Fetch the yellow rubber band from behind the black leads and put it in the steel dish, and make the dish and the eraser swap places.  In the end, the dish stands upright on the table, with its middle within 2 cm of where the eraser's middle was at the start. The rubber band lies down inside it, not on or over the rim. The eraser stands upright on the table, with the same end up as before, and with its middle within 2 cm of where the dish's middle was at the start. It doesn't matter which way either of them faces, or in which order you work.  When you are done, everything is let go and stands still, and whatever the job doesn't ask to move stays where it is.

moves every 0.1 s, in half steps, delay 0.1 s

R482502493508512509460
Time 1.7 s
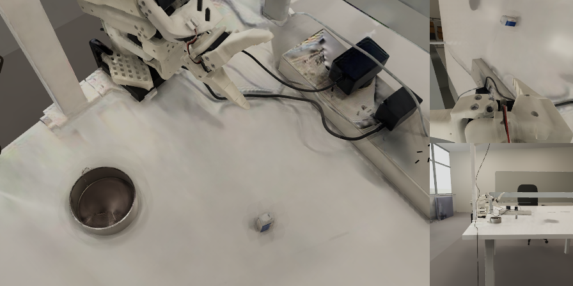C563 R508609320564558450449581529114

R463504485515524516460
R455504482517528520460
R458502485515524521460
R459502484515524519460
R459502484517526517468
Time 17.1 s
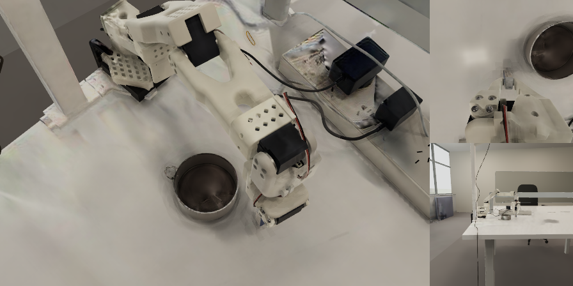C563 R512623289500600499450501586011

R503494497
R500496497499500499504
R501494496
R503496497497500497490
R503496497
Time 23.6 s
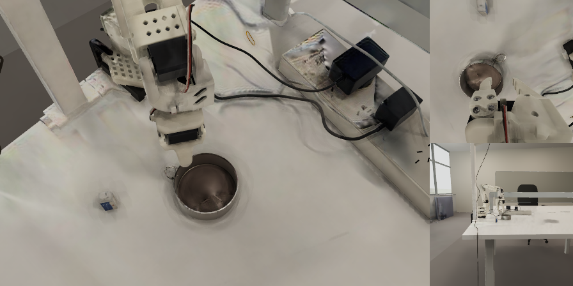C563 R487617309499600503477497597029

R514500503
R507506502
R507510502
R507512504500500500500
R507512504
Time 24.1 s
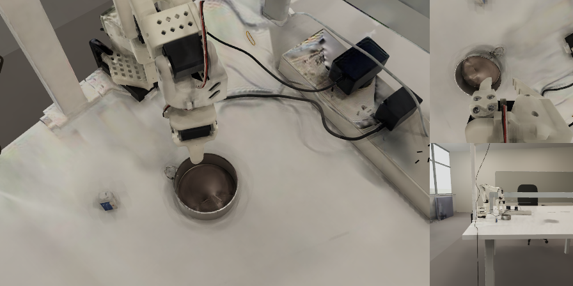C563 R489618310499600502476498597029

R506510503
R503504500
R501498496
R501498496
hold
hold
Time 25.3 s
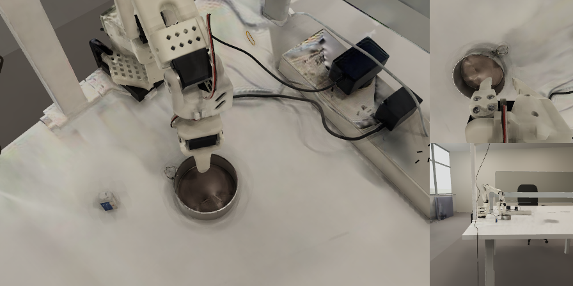C563 R491623309500600500477500597029

R503510492
R503508489499500499500
R503508486
R502508487496500499500
R503502494
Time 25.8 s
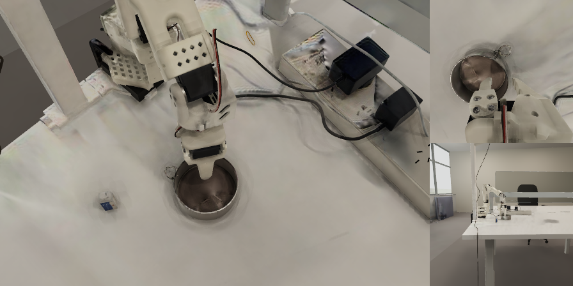C563 R492627308499600501477499597029

R500500503500500500500
hold
hold
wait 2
R500500500500500500471
R500500500500500500471
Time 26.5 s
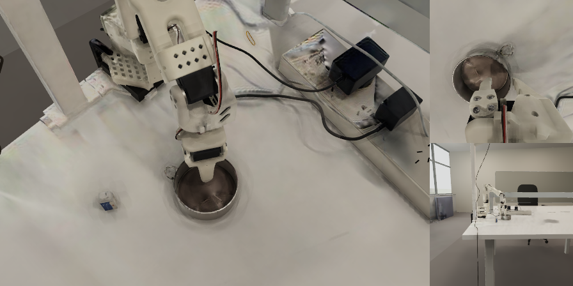C563 R492627308500600500477500597024

R500500500500500500482
hold
hold
hold
R501474499
R501450496496500499498
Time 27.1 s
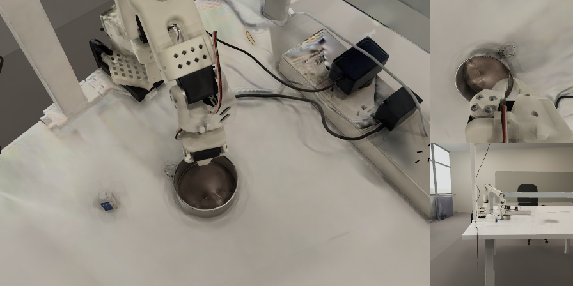C563 R492626308499600501477498597003

R501466496496500499498
R501490496
hold
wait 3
R519500488501484501498
R537500475501468501498
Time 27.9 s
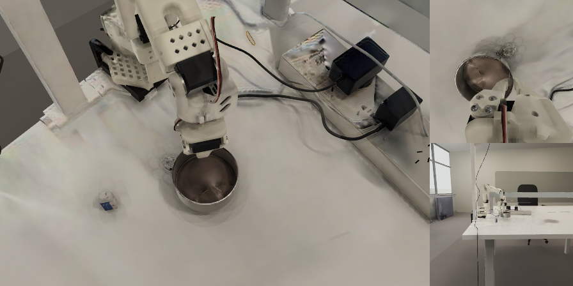C563 R492622307500600500475500597003

R544500468501462501498
R543500469501464501498
R541502468500464500498
R539506471500466500498
R526506483500480500498
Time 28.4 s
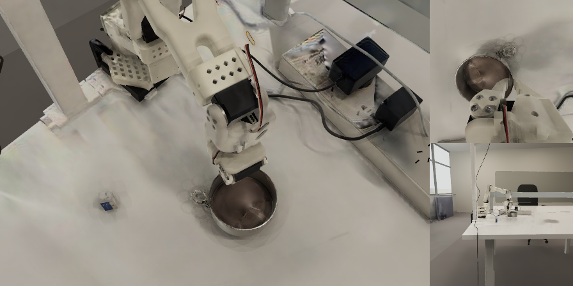C563 R502622299499600500447500585003

R519510488500486500498
R517516489500486500498
R516516490500488500498
R513512490499490499498
R511510492499490499498
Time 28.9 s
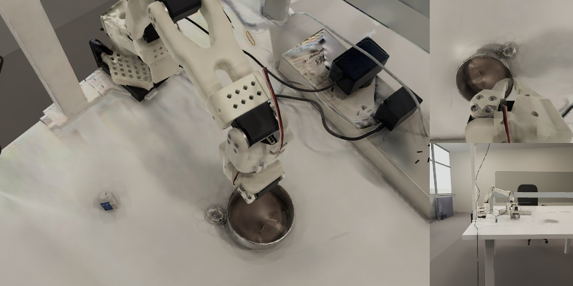C563 R506625296499600501438499578003

R513510493499492499498
R514510492497492497498
R510508493497492497498
R501504499500498500498
R496502501501504501498
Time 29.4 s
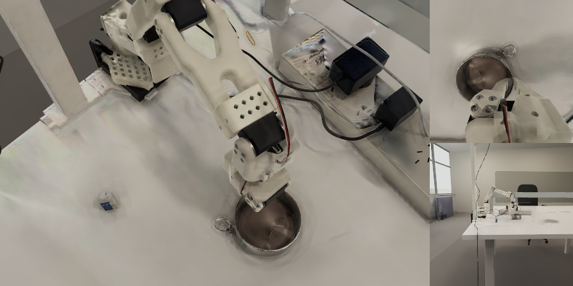C563 R508627295500600499434500575003

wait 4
R499498501500500500522
R497496503499498499522
R496474504499498499517
R496452501
R504446530500484500500
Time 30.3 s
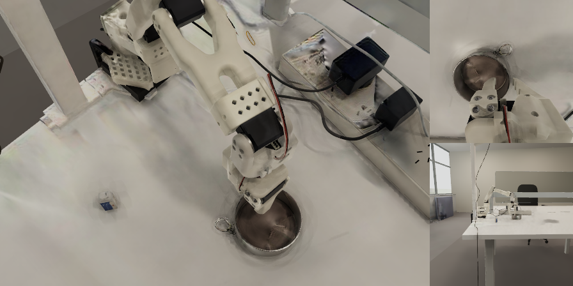C563 R507624296499600500434499575023

R508452557501466501500
R506462569503460503500
R505468565501462501500
R505476565500464500500
R503484567500464500500
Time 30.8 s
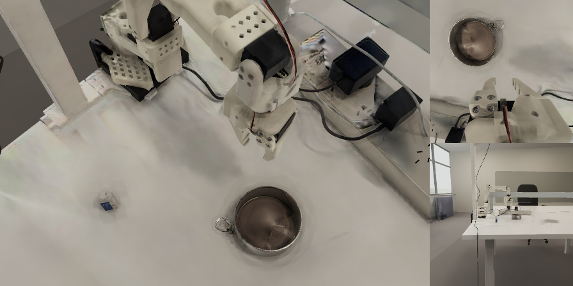C563 R509613308500600499417501555023

R502492565499462499500
R503496564497462497500
R501498566499464499500
R499498568500464500500
R498500566500466500500
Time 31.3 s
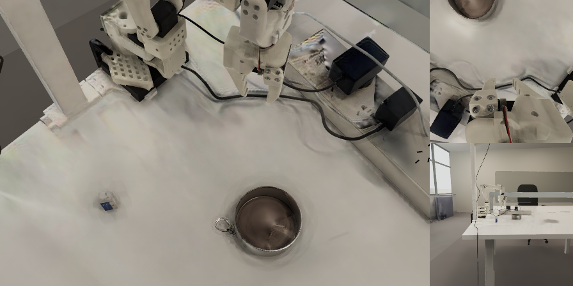C563 R509611325501600497403502525023

R498498566500466500500
R496498565500466500500
R496498565499466499500
R496500565500466500500
R496500565500464500500
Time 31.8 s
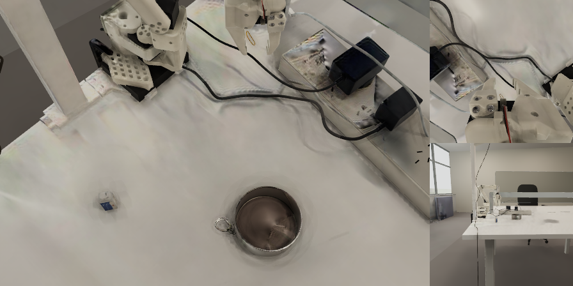C563 R509610342504600497400504493023

R499500565501464499500
R502502565500466497500
R499522559500468503500
R497538551497474508500
R494534531497484511500
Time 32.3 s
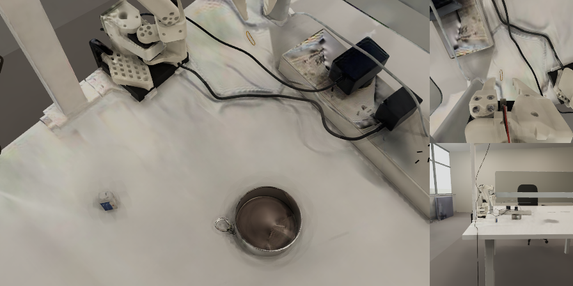C563 R510612358506600499407505463023

R497534514497494508500
R498538507496498510500
R496536504494498511500
R497528506496500507500
R499524504497500506500
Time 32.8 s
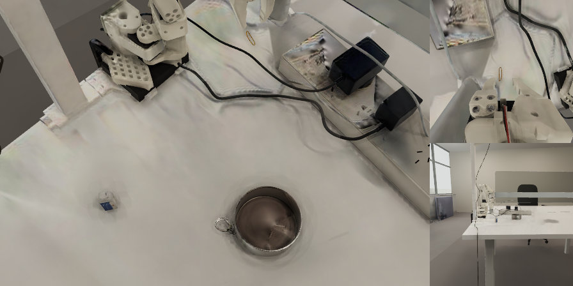C563 R510620361499600496409497458023

R497520503497498506500
R497518503
R497518503499500504500
R497516503
R500508500
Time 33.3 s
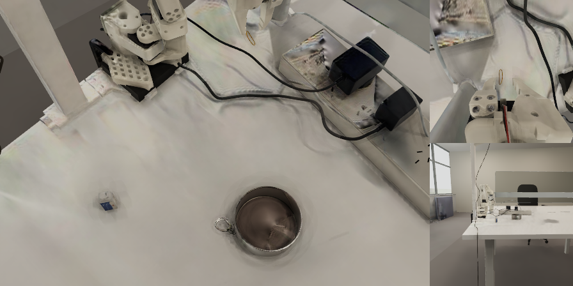C563 R510625362496600495409494458023

R503500500
hold
hold
hold
hold
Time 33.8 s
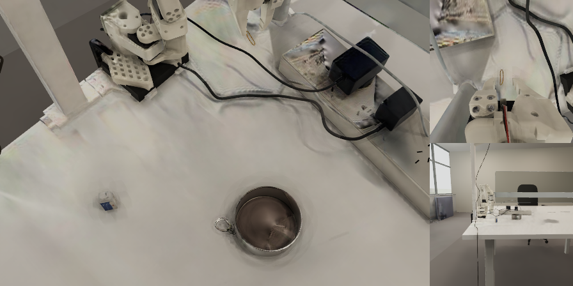C563 R510625362496600495409494458023

hold
hold
R497512503
R496520504
R494520506
